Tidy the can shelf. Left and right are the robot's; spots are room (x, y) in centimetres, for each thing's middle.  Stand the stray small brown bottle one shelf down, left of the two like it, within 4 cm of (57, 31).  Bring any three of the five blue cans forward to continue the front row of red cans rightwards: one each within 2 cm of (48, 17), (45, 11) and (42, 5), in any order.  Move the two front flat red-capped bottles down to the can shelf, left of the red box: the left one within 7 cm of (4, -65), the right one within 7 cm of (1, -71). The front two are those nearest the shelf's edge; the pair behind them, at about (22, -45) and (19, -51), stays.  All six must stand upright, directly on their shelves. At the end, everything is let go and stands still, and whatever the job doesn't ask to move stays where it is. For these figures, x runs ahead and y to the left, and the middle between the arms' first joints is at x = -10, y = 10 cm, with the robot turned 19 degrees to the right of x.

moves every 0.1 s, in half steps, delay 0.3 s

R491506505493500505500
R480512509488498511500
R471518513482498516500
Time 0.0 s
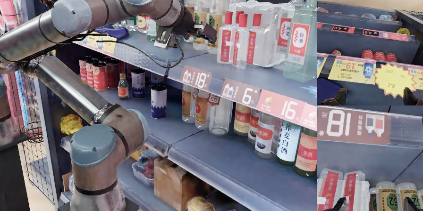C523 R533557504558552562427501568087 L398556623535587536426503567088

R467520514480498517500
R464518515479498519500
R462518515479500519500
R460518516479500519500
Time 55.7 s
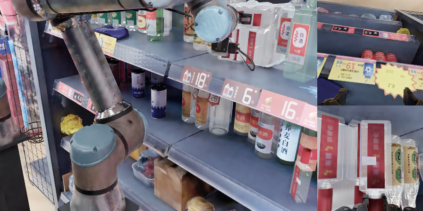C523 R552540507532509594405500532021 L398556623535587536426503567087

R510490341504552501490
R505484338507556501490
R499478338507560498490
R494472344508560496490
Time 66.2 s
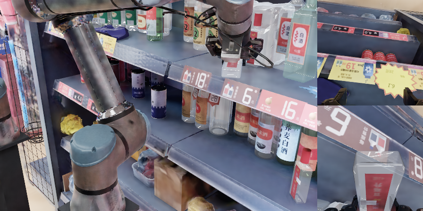C523 R551567479520571568404500529049 L398556623535587536426503567087

R481492463523520491490
R482494462527520489490
R482496459527520489490
R483498458529520487490
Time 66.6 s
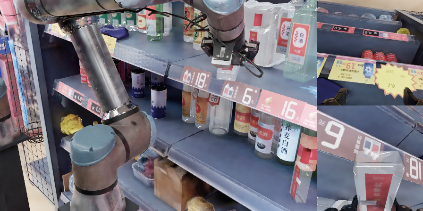C523 R548565475527564572407500536049 L398556623535587536426503567087

R484500460526518488490
R486502460527516486490
R486504460528516485490
R486506457530516483490
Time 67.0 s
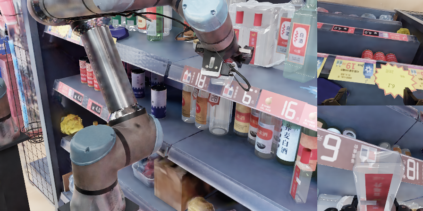C523 R546565471536555576410500543049 L398556623535587536426503567087

R488506461527514483490
R489508463528514482490
R491510461530514483490
R490514458531514482490
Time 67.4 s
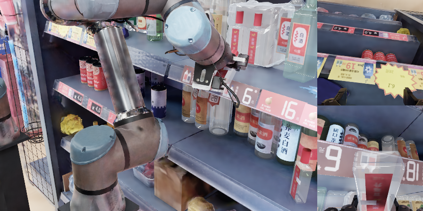C523 R544565466544544579413500549049 L398556623535587536426503567087

R491512464527512483490
R491516464528510482490
R493518465528510482490
R494520464529510480490
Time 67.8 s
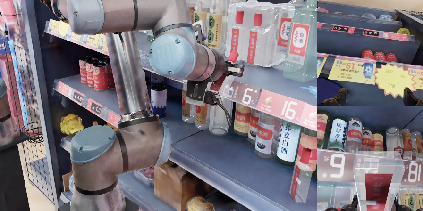C523 R543566461551531580416500554049 L398556623535587536426503567087

R494520466528508482490
R497522466528508482490
R497524466529506480490
R497528466529506480490
